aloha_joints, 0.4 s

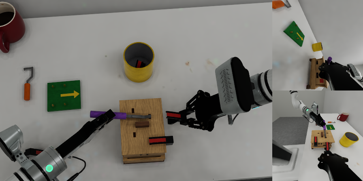R joints 40 87 40 58 116 -49 -271, 330 -100 74, 4 63 -78, 100 -6 0, 16. L joints -19 -102 -6 -44 -49 -59 97, 335 74 110, 61 -77 -20, -2 -26 97, 14. Camera 101 35 795, 39 -4 -92, -9 -100 0
[-0.339, -1.775, -0.105, -0.770, -0.855, -1.036, 1.695, 0.22, 0.703, 1.521, 0.702, 1.008, 2.026, -0.855, -4.735, 0.25]

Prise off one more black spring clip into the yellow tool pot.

[-0.310, -1.620, -0.177, -1.118, -0.919, -0.798, 1.912, 0.00, 0.707, 1.452, 0.699, 1.105, 2.020, -0.855, -4.666, 0.00]
